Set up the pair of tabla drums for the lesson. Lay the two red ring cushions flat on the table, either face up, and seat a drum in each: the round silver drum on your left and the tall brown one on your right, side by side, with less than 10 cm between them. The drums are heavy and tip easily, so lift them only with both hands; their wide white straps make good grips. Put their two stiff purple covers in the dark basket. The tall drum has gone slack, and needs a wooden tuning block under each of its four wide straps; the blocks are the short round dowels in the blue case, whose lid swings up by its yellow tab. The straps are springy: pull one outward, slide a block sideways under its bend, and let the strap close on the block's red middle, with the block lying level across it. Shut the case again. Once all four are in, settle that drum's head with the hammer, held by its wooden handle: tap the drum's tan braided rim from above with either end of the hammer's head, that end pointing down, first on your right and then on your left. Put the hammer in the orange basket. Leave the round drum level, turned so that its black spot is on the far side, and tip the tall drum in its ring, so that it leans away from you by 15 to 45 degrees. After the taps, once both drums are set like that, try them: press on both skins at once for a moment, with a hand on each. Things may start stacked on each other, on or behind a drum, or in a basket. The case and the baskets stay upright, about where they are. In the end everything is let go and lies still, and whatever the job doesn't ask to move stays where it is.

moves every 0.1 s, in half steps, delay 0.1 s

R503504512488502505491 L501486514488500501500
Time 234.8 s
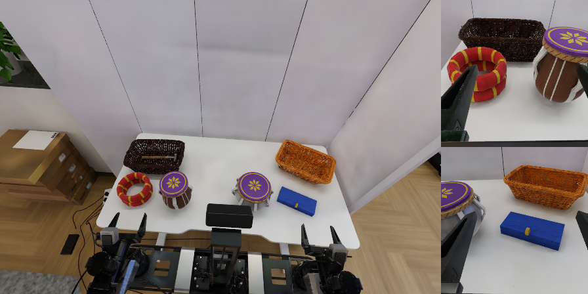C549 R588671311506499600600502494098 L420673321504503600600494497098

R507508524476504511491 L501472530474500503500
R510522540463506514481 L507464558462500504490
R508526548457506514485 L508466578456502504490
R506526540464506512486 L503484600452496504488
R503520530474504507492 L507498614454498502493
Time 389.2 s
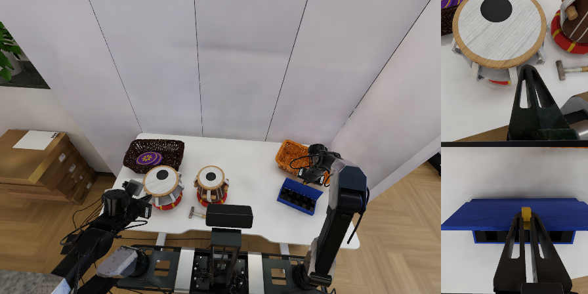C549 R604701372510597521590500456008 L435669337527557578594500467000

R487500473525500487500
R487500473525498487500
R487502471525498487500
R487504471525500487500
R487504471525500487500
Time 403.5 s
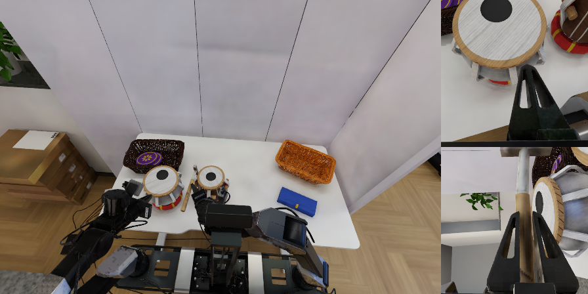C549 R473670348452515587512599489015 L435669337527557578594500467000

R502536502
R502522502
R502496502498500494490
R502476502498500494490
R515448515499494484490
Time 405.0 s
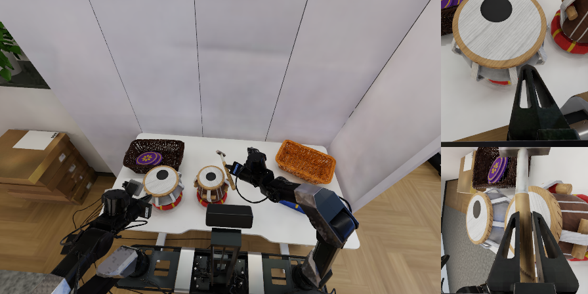C549 R510667372436546561567573515014 L435669337527557578594500467000

R621522561505494486490
R621524559507496486490
R621526557507496486490
R620530551505496486490
R622532548505496484490
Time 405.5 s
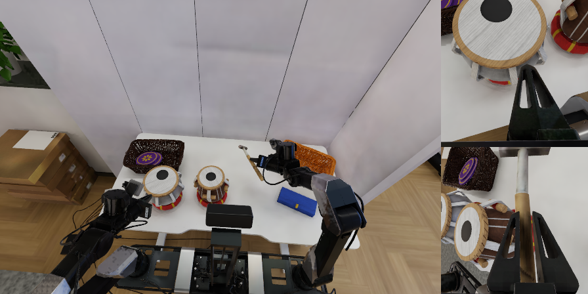C549 R539671385437550559574561528014 L435669337527557578594500467000

R622536544503496482490 L517504513496496500500
R622538542503496484490 L531508525492492500500
R622538540505494484490 L565514521496498502500
R622540538505492482490 L581512514500498502500
R620544539505488482490 L608516501506506502500
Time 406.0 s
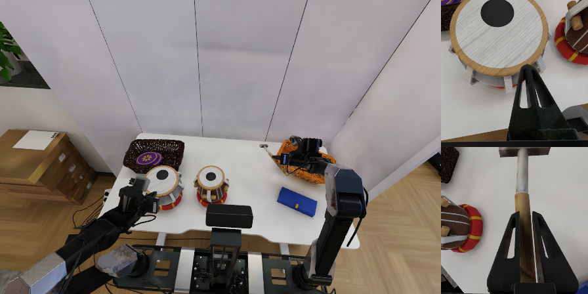C549 R567679394441556558581546538014 L440670341519558579597498477000

R620546539507486482490 L618522495510508506500
R618550541509484480490 L632528490508508502500
R616554541511482479490 L636536490504504498500
R610562537513480479490 L636534492504496496500
R606570533513478479490 L634534490504490494500
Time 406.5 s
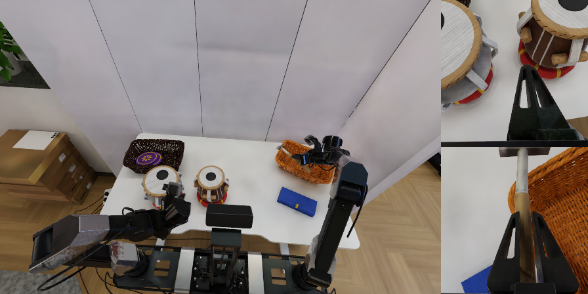C549 R595690404443561555579523556014 L468675341519552583598497480000

R595584528515476479490 L624536496514488501500
R587594526517474481490 L610538505524488509500
R561598515511480487490 L571536517516494507500
R539596510508486492490 L537530528506500504500
R512572505502492496490 L509510522
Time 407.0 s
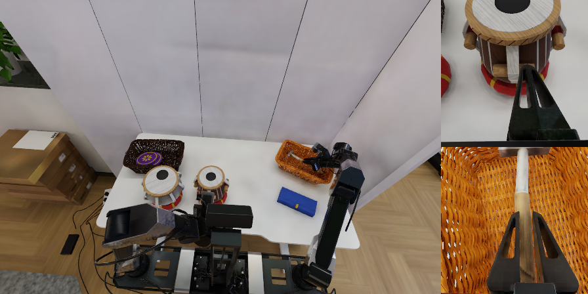C549 R616710410444564553568499573014 L492683343510541591599500489000

R498550506 L498504510
R492532504 L500504502
R490526500
R492518498
R494512496
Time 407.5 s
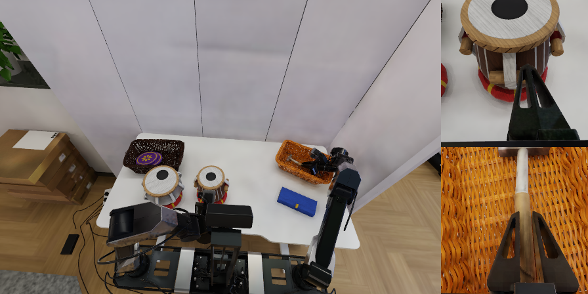C549 R617719411444564553566496575014 L493683345510540591599499489000

R494508496
R494506496
R494506498
R494506496
R496506496
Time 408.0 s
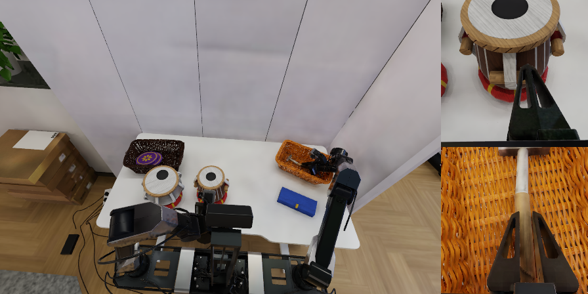C549 R617719412444564553566496575014 L493683345510540591599499490000

R496504498
R498504498
R498504498
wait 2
R500502500500500500514 L501510516
R500502498500500500514 L501518532
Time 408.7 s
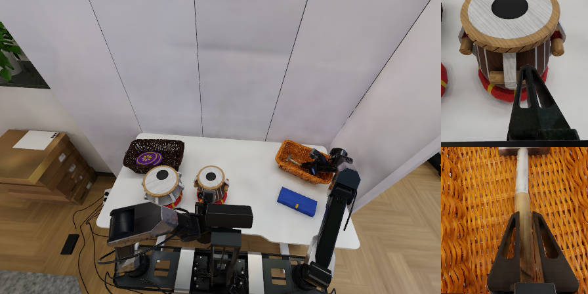C549 R617719411444564552566497575015 L493683346510540591599499489000

R500500500500500500511 L498524538
L498524536
R514484491 L499514530
R523474481 L497506526
R535456472 L497490524
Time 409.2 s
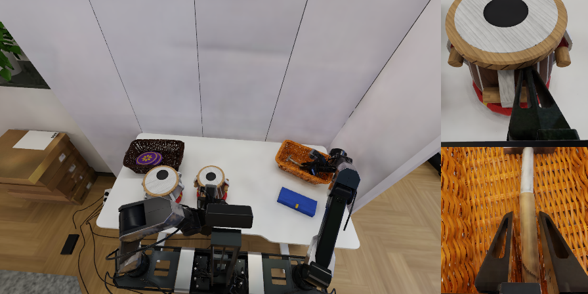C549 R616720410443564551565499576027 L494688353511541591599500488000

R547438468 L499478524
R535422472500506498500 L497476530
R517412477496510498500 L498478534
R475426489494512498493 L500480536
R442446501494512496493 L500482538
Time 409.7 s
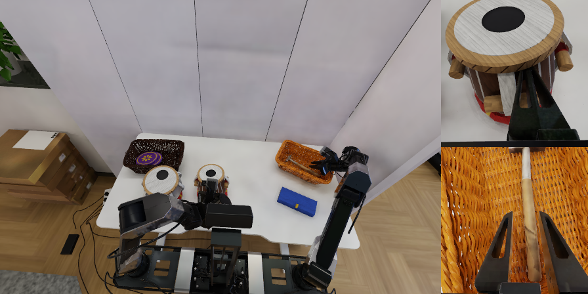C549 R622705403445566552569501572026 L494686358511542590599501487000

R402464494492508498492 L502484534
R385470489494508498495 L501486530502496496500
R377472484496508498494 L501490520
R373470484496508498500 L500492510
R371470486496504498495 L497486488
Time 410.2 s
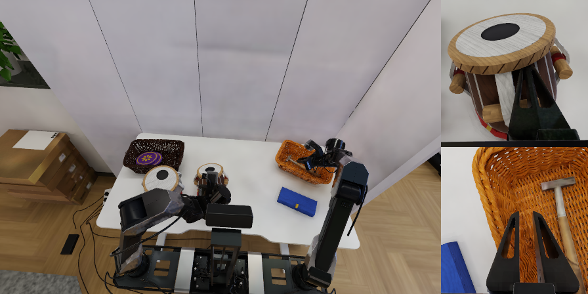C549 R599696403452570553577505563014 L495684364510542590599500489000

R371470490498500498500 L497480470
R371472490498500496500 L486470447496502500500
R371472490498500492500 L479460429490508500500
R371472484498498490500 L442466457474512505500
R371474482498496490500 L411480488458516508500
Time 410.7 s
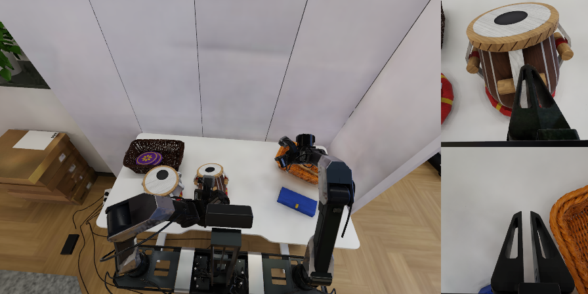C549 R568691400457574552580505560010 L490680355511548587599502487000

R373476478495496488494 L383484519462504508500
R371476476495496488494 L377484530470494507500
R371472476498496490494 L379490530470490507500
R371474476496496490500 L379492528470490507500
R373478474496496492500 L377492524470492507500
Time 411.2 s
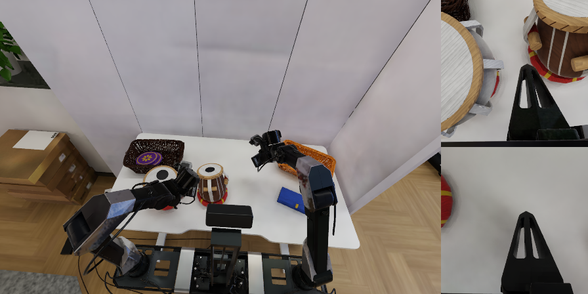C549 R538685395465580548580500560000 L464679358509575566598505480000

R373478472496496494500 L377490518470494505500
R378474462 L388486507472496501500
R380472455500498500500 L398484497476496497500
R391472447500500502500 L425484489484496495500
R403472444502502504500 L449484488490494494500
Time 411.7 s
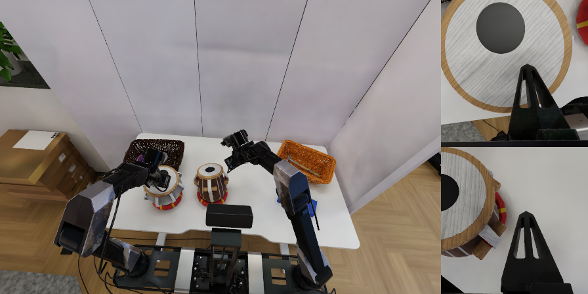C549 R509679386468583545580499560000 L438678359508589544598502479000

R432478455 L476490491
R452484468502500502500 L490494496
R477494485 L498496498
R494498498 L500496498
L500496498
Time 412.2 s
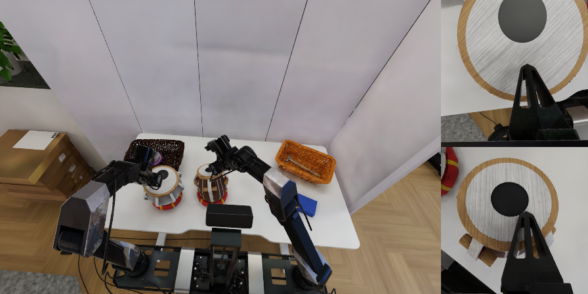C549 R495675377466582546580500559000 L434677358508591541598500480000

L500496498
hold
hold
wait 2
L518506509504510498500
L537512520508520494500
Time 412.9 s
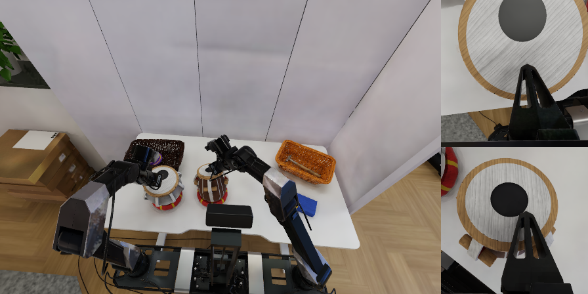C549 R496675377466582546581500559000 L434676358509590542598500479000

L569518527516538491500
L591524528520550491500
L601528521524556489500
L599528520528556489500
L597534510527548483500
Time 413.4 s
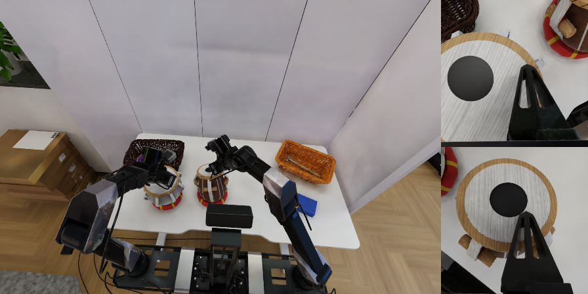C549 R496675377466582546581500559000 L453678366535579551583499444000

L596542502523540477500
L586546492515532481500
L575544487511526487500
L554536496506516494500
L534536504500506498500
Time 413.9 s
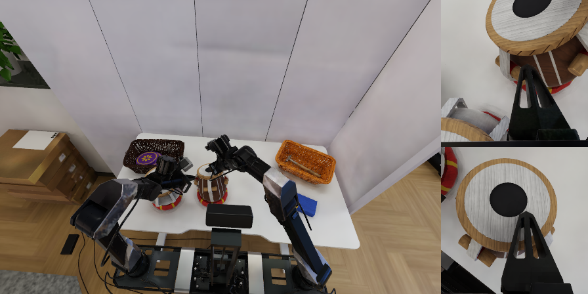C549 R496675377466582546581500559000 L474685367561561550563501423000

L523524511
L520518507
L520502507
L520490507
L524486507
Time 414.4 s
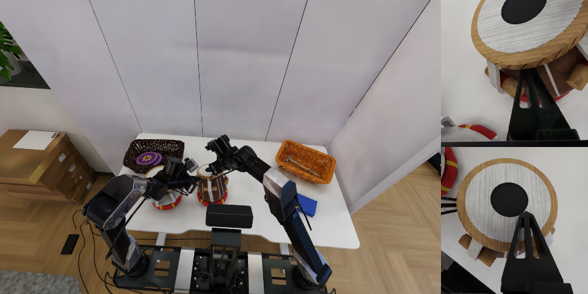C549 R496675377466582546581500559000 L478688368561562549562500422000

L526482507
L522486505
L518490501504504498500
L502480492
L487468481
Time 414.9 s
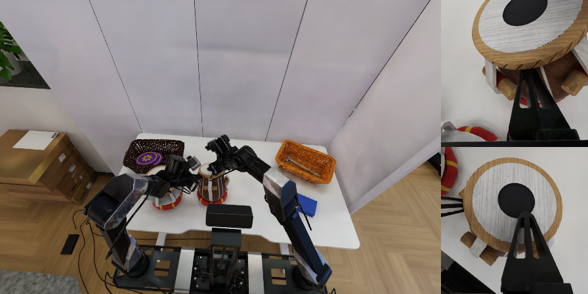C549 R496675377466582546581500559000 L480687369560563549563500422000

L455452470496494500500
L426444465490484504500
L405458480485464513500
L398476493479452521500
L392490495473448521500
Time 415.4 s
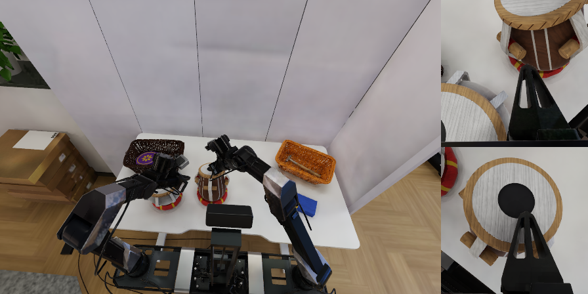C549 R496675377466582546581500559000 L465678363549571551574497433000

L386496495471448519500
L389494489471450517500
L397492487473450515500
L427490485480464509500
L451492486488476507500
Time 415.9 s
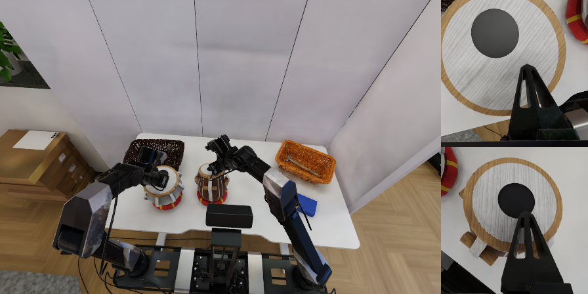C549 R496675377466582546581500559000 L439677359515589544596499471000

L476496491494488504500
L492498498
hold
hold
hold
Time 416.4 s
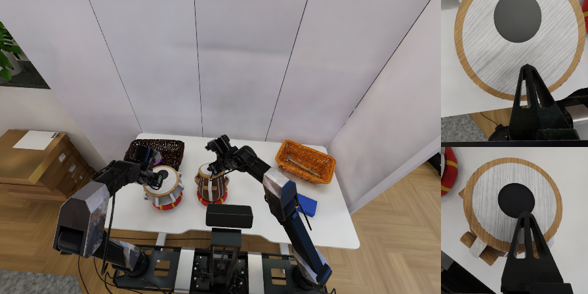C549 R496675377466582546581500559000 L435676358509590541598500478000

hold
R498514496 L496518502
R496526494 L494536502500498500500
R497532488 L494542498
R499526488 L496538498
R499518486 L498532498
R499518486 L498532498
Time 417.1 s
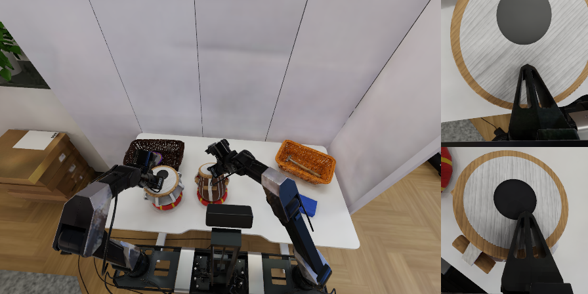C549 R496681377467582546581500558000 L434683358509590543598500480000

R497516486 L500530498
R499520484 L500526498
R499518486 L500520498
R499516486 L500518494494500500500
R499516488 L500518492492500500500
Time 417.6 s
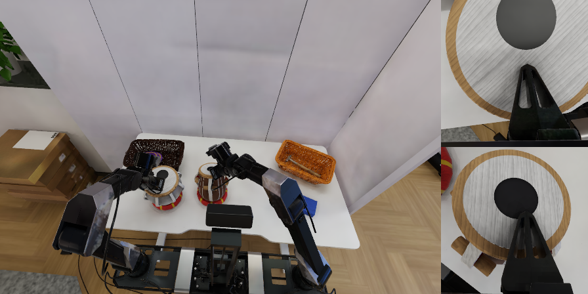C549 R496682376466580549582500557000 L434685360509589545598500480000

R499516488 L498518492492500502500
R499516486 L498518492492500502500
R499516486 L498518492492500500500
R499514488 L500518492492500500500
R499514488 L498518492492500502500
R499514488 L498518492492500502500
R500514490 L500518492492500500500
R500514490 L500518492492500500500
R500514490 L500518492492500502500
R500514490 L498518492492500502500
R500514490 L500518492492500500500
R500500496 L500496492492500500500
R498486502 L500476492492500502500
R504462508498498500514 L487442489496500502518
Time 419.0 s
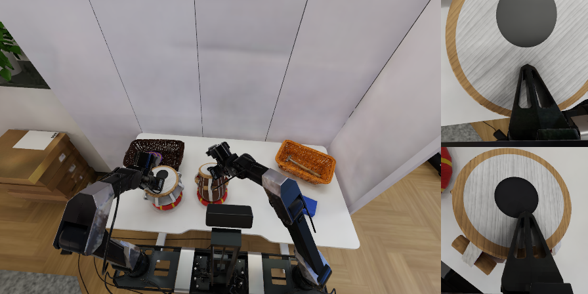C549 R496682376467581548582500558000 L433685358509590542598500480000

R511438516502500502509 L475416489502502500518
R534420504504502504528 L455408482504500498540
R552410494508502506522 L443408477504498498531
R559412483508502506533 L451430480504496500530
R555416481508502506521 L463450488504496500515
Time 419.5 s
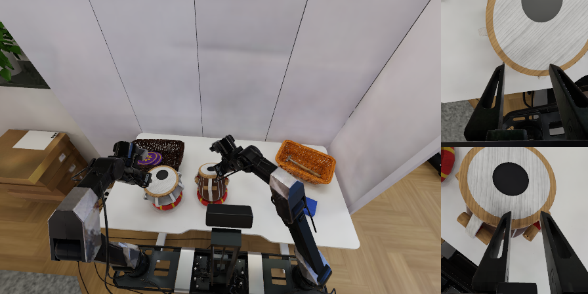C549 R502671372468584544581500559035 L424667353508591540598500480049

R543440488506502506519 L484476493502500500507
R532454495506502504509 L494492498
R518470503506502504505
R506478508506502504500
R502482510506502504500
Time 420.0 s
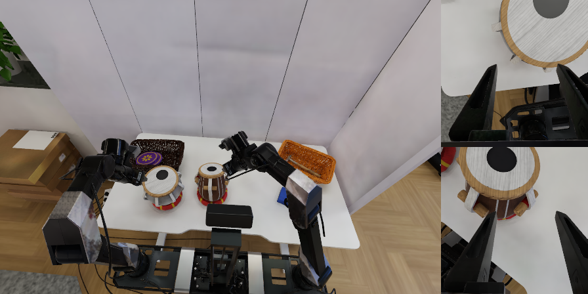C549 R509663368467584544581500559059 L421663352508591541598500481060

R503480512506502504500
R503482512506502504500
R503480512506502504500
R502486508504502504500
R500492506
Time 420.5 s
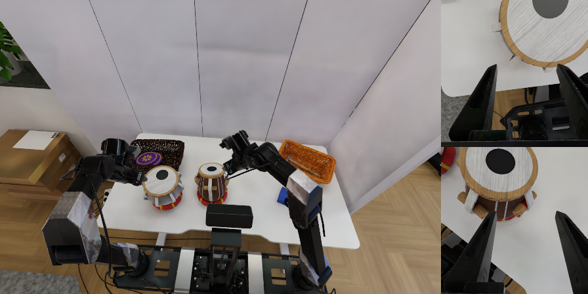C549 R510662369467583545581500559059 L421663352508591541598500480060

R500496502
hold
hold
hold
hold
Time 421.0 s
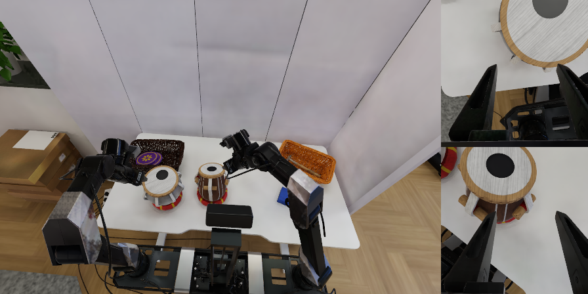C549 R510661369466582546581501559059 L421663352508591541598500480060

hold
hold
hold
hold
hold
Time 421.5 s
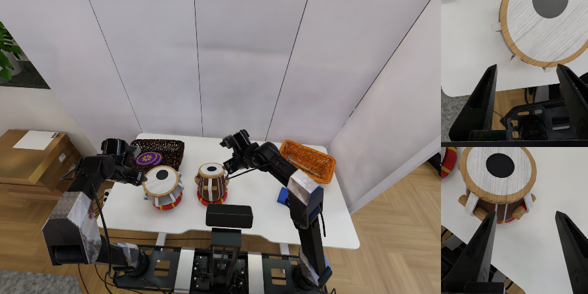C549 R510661369466582546581501559059 L421663352508591541598500480060

hold
hold
hold
hold
hold
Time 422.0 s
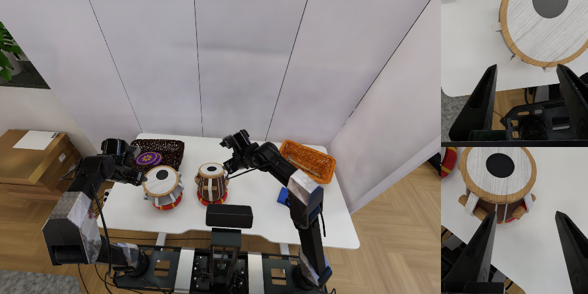C549 R510661369466582546581501559059 L421663352508591541598500480060

done
